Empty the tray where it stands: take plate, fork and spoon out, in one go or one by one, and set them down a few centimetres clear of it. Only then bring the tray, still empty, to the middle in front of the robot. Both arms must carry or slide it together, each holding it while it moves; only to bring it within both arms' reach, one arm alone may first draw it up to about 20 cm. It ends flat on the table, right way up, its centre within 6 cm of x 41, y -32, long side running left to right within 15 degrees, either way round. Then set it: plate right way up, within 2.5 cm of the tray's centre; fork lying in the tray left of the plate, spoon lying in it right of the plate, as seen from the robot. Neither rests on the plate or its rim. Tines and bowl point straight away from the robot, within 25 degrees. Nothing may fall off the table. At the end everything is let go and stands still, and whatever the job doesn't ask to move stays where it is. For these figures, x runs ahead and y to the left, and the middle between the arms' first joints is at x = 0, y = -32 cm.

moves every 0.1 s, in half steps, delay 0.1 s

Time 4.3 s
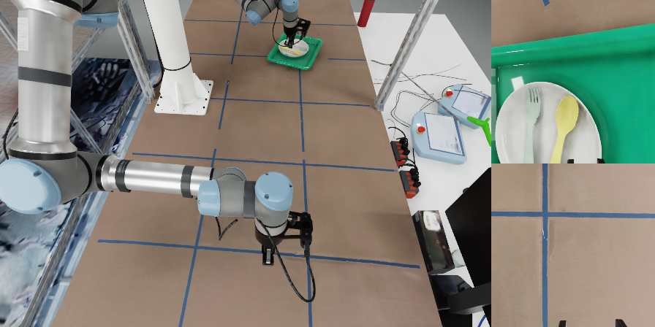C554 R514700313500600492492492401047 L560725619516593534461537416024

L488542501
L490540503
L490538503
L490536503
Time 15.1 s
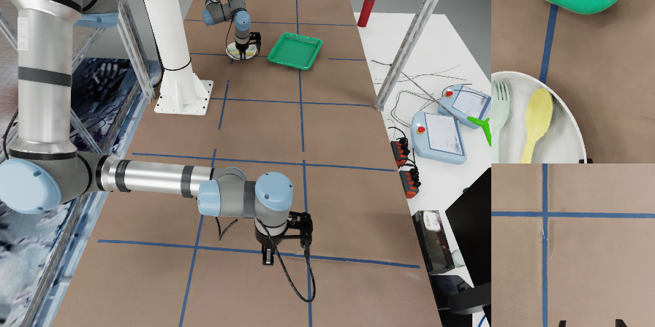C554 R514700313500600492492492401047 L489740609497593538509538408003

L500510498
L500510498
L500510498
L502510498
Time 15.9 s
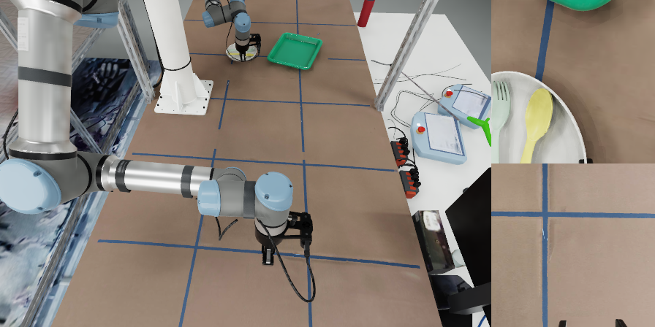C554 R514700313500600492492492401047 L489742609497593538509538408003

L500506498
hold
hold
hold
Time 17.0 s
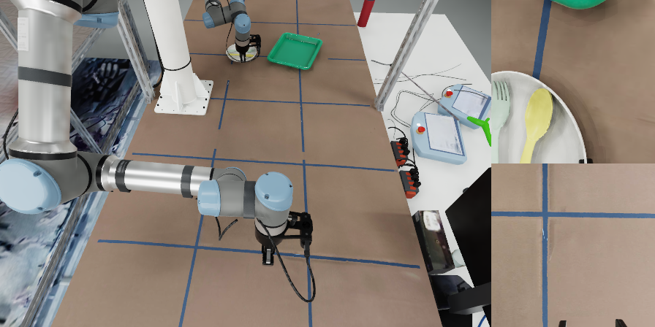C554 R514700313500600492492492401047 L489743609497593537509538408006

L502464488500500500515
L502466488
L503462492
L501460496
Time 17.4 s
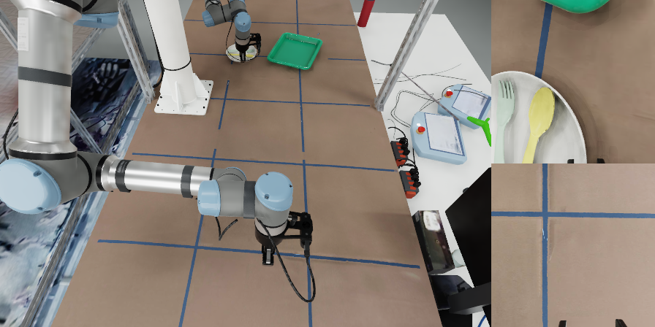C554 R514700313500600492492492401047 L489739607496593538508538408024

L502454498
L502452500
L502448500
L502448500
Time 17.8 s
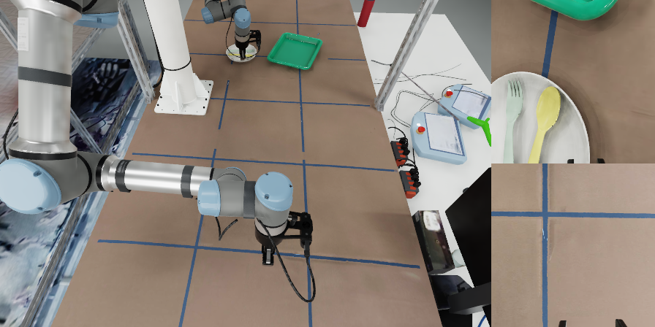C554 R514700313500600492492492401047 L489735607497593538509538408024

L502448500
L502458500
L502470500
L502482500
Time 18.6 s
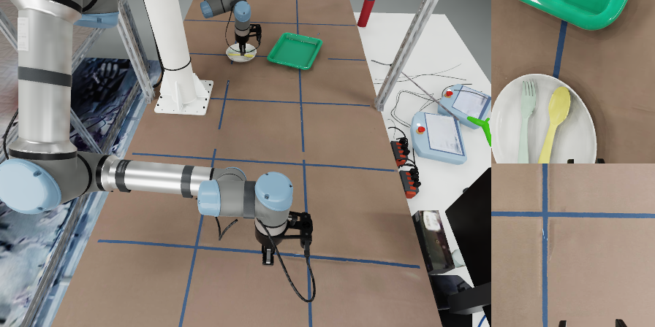C554 R514700313500600492492492401047 L489727607497593538509538408024

hold
hold
hold
hold
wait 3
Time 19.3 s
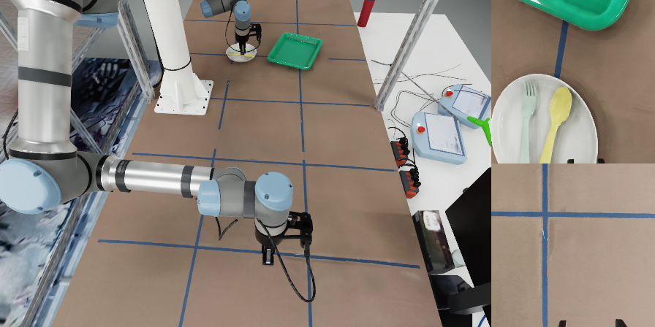C554 R514700313500600492492492401047 L489727607497593537509538408024

L508502499
L527508505498502502500
L558516513497506506500
L597524522493510509500
L637532535489514511500
L676534553483518512500
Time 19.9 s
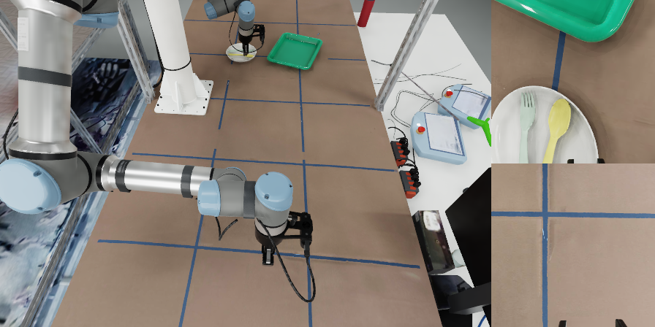C554 R514700313500600492492492401047 L497730609495593536505536407024

L711532572479522513500
L740524597475526513500
L690514583481520510500
L702504602479524509500
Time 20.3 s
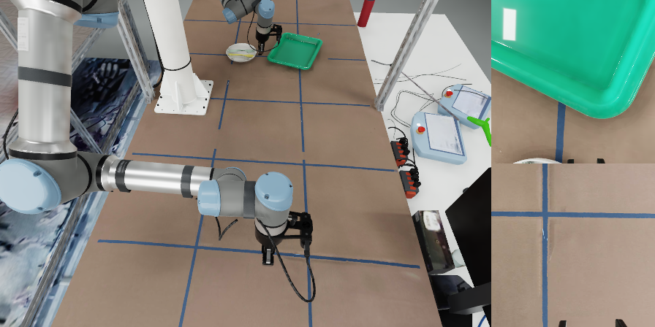C554 R514700313500600492492492401047 L519733616493595530496529405024

L713492621475526507500
L732480644470530504500
L684478620476524503500
L687466638474526499500
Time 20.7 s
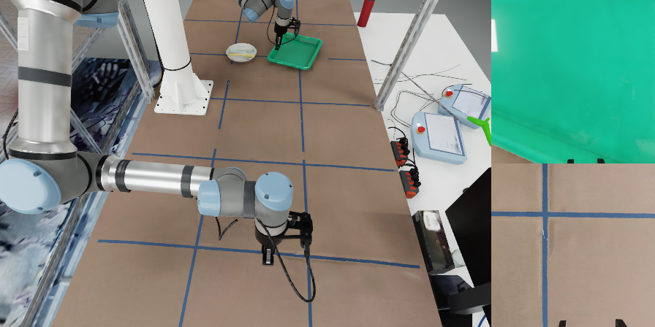C554 R514700313500600492492492401047 L544733630492598521485520403024

L680456649473528497500
L680446665473530495500
L670438670473532493500
L647438663475530491500
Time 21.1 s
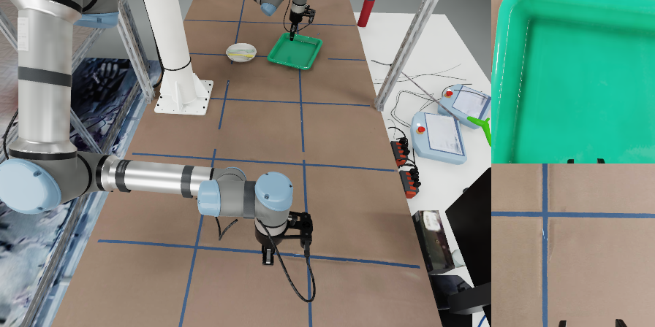C554 R514700313500600492492492401047 L568728650495599509473508404024

L618442640479526491500
L586454606485520492500
L553470570489512495500
L531482540494508497500
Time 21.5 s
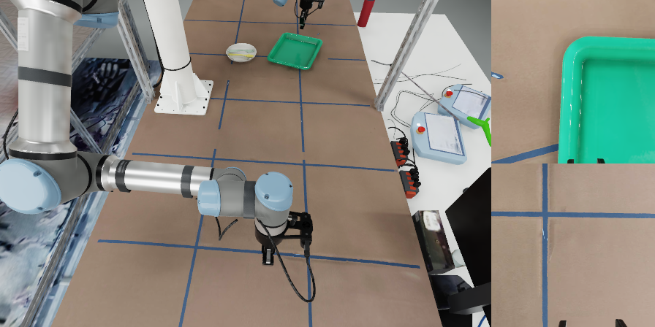C554 R514700313500600492492492401047 L581722665499600502464501407024

L517490520
L509494509
L504496503
L504496500
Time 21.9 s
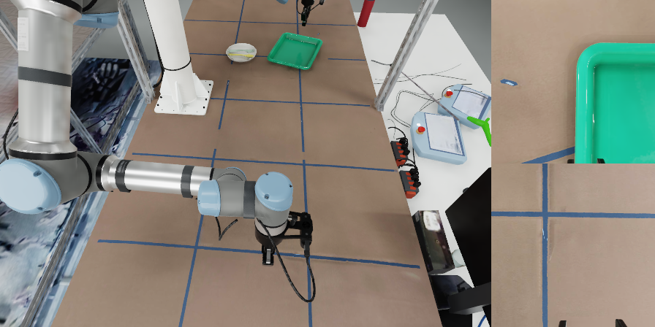C554 R514700313500600492492492401047 L584721669500600500461500408024

hold
hold
hold
hold
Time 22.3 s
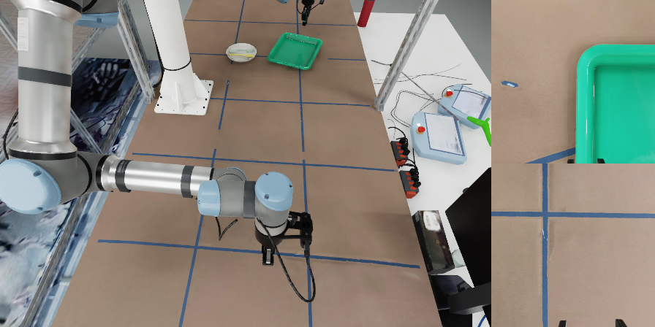C554 R514700313500600492492492401047 L584720668500600500461500408024

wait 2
L500514500502500500522
L500526500502500500522
L500538498500500500522
L500546496500500500522
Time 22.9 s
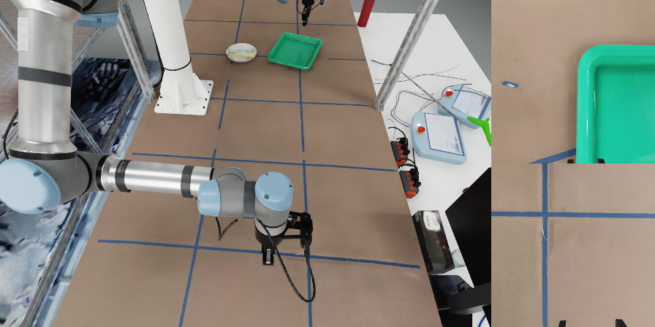C554 R514700313500600492492492401047 L584721669500600500461500408028

L500548496500500500514
L500544496
L500544496
L500542496
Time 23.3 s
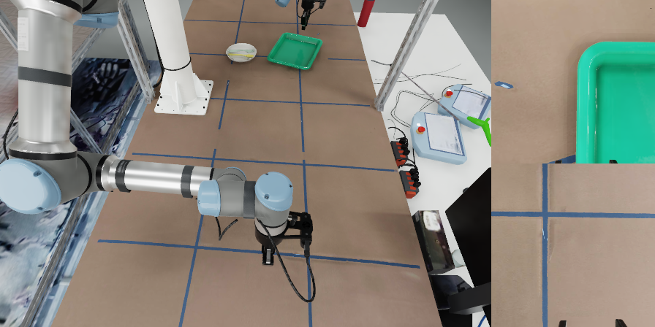C554 R514700313500600492492492401047 L584727668500600500462500408046

L500542496
L500540496
L500538496
L500534496
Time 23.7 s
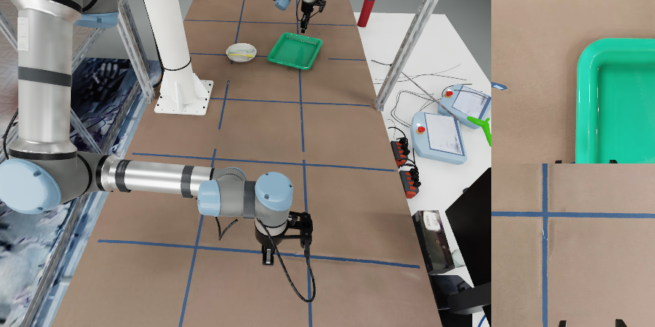C554 R514700313500600492492492401047 L584732668500600500462500408046

L500532498500502500500
L500528498
L500526498
L500520498
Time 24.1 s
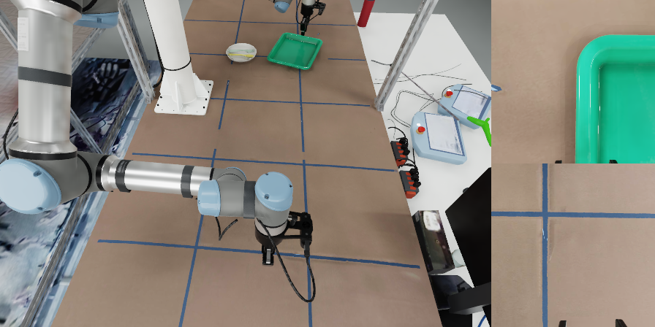C554 R514700313500600492492492401047 L585735668500600500461500408046

L500518498
L500518498
L500516498
L500516498
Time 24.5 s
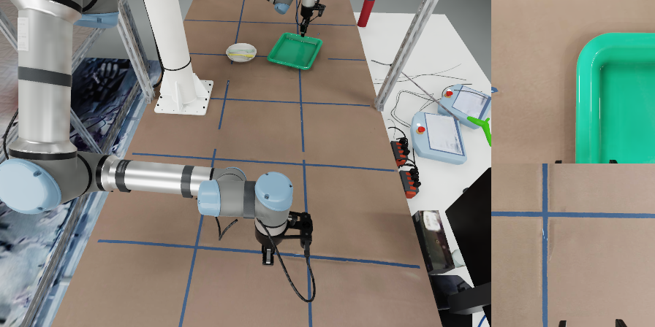C554 R514700313500600492492492401047 L585737668500600500461500408046

L500516498
L498514498
L498514498
L498512498
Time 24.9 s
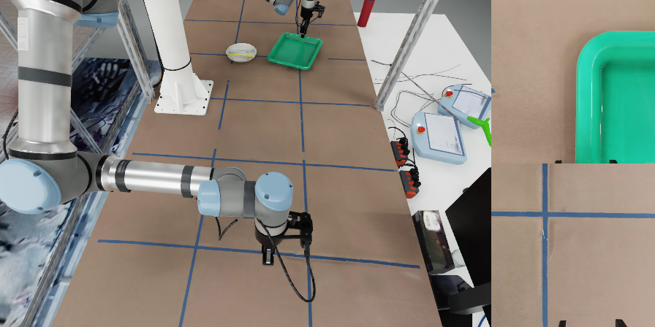C554 R514700313500600492492492401047 L585739668500600500461500408046

L498512498
L498512498
L498510498
L500510498
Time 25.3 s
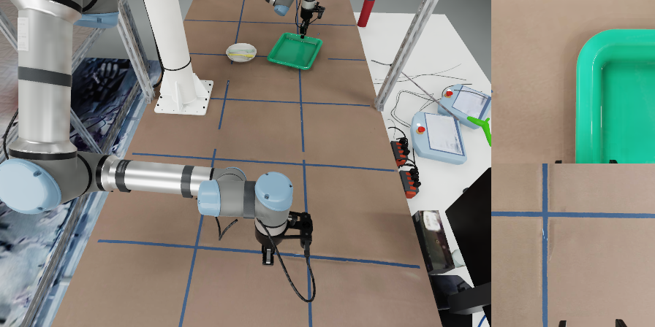C554 R514700313500600492492492401047 L585740668500600500461500408046

L500510498
L500510498
L498512498
L498512498
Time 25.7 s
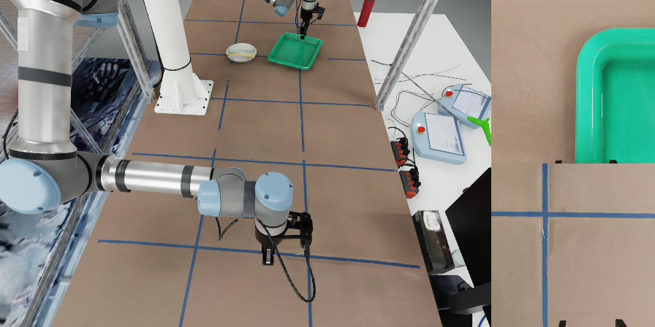C554 R514700313500600492492492401047 L585741668500600500461500408046

L498510498
L498508498
L498506498
L498504498
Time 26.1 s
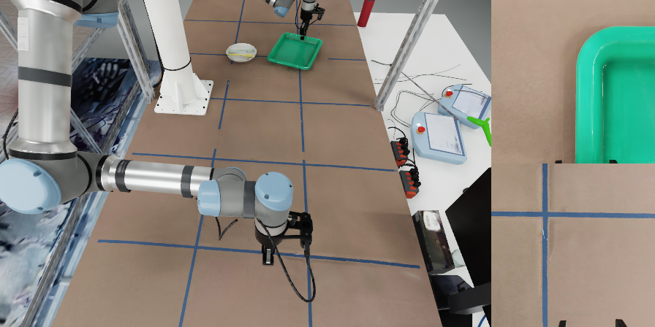C554 R514700313500600492492492401047 L585742668500600500461500408046

hold
hold
hold
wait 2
L500500502500500500460
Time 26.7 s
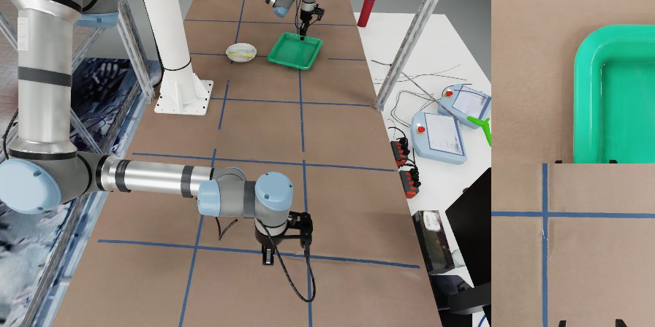C554 R514700313500600492492492401047 L584742667500600500461500408046

L500500502500500500460
L500498502500500500460
hold
L500498502500500500463
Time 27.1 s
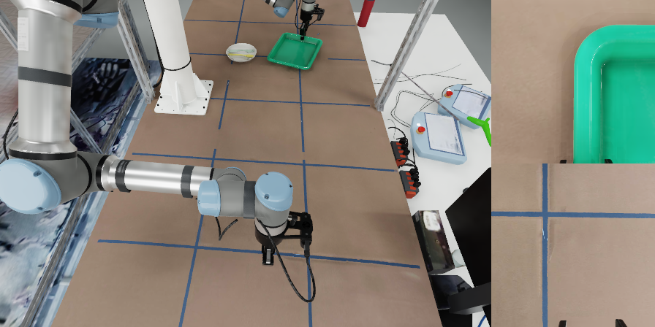C554 R514700313500600492492492401047 L584742667500600500461500408030

L500498502500500500478
L500498502500500500478
L500498500500500500478
L502498500
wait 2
L495498489
L489494479
L487494477
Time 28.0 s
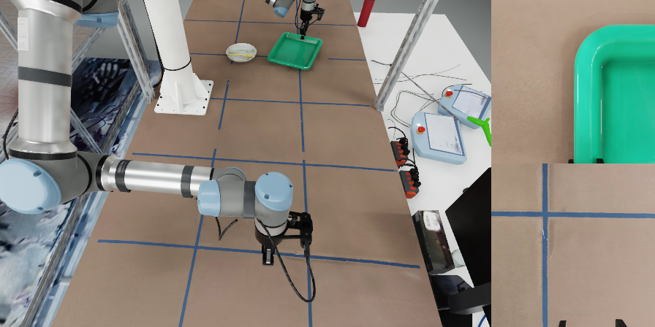C554 R514700313500600492492492401047 L584741667500600500461500408022

L482498472500498500490
L478500468
L475502463500496500490
L473504459
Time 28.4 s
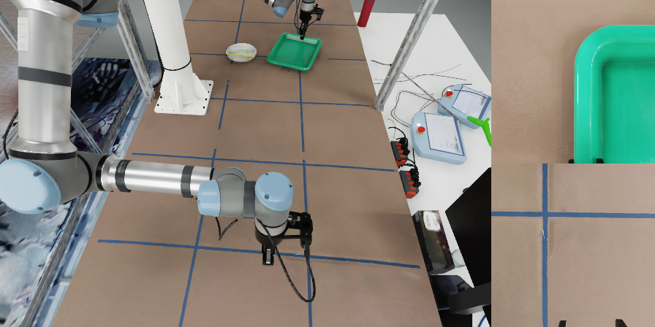C554 R514700313500600492492492401047 L583741664500600500461500408022

L472504457
L473504459500496500490
L473504459
L473502459500496500490
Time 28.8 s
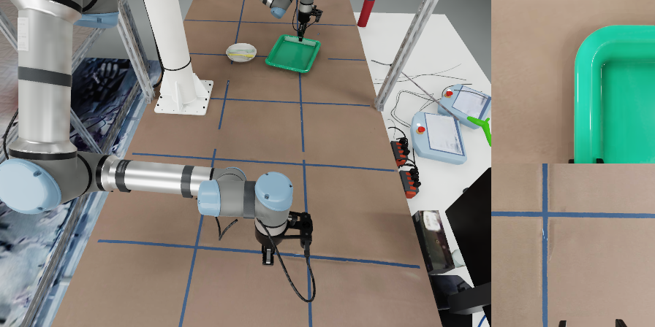C554 R514700313500600492492492401047 L580741659500600500463500407022

L470502457
L470502457500496502490
L470504457
L473504459500496502490
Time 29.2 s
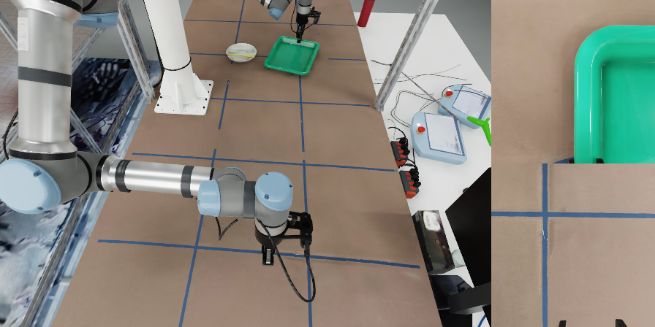C554 R514700313500600492492492401047 L577741655500600500464500407022

L473504461
L475504463
L477504465500496500490
L478504468
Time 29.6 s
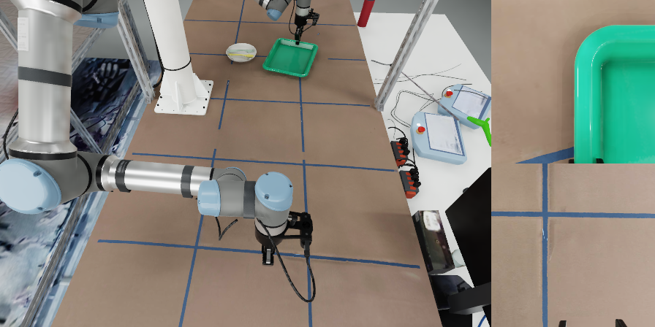C554 R514700313500600492492492401047 L574741650500600500465500406022

L480502472
L483502474
L483502476
L485502478
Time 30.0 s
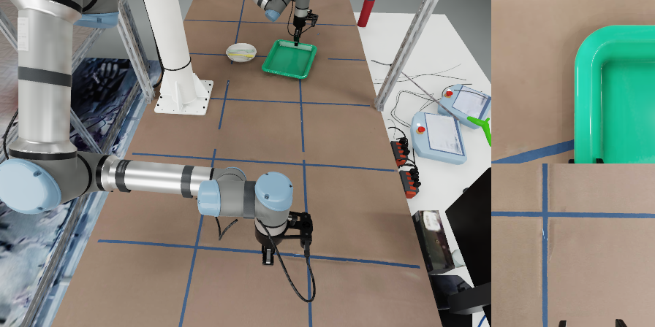C554 R514700313500600492492492401047 L572741647500600500467500406022

L486504482
L488504483500498500490
L488504485
L488504485
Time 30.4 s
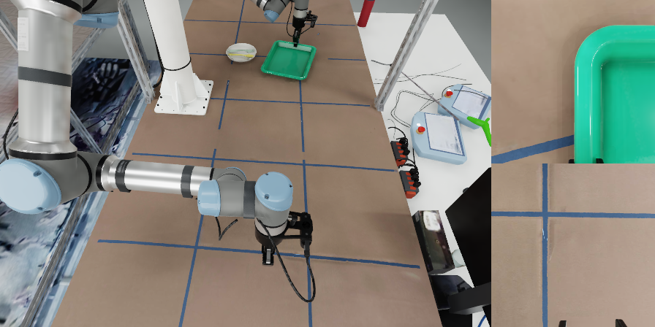C554 R514700313500600492492492401047 L570741645500600500467500406022

L490502487
L490504487
L491504489
L491504489
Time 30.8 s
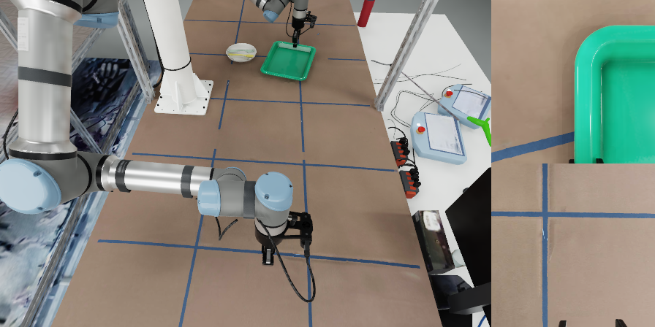C554 R514700313500600492492492401047 L570741643500600500468500405021

L493504491
L493504491
L493504491
L493504491
